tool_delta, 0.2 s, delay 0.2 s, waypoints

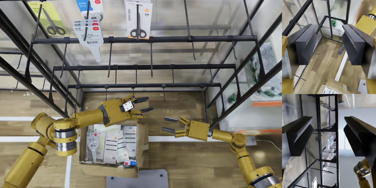R 113 1288 307, -94 21 26, -27 -3 -96, 44. L 14 971 313, 68 63 36, 40 9 -91, 34. Camera 1909, -1 94 35, 100 1 0

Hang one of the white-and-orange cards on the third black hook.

R502500499500500500502 L393470563497488502499
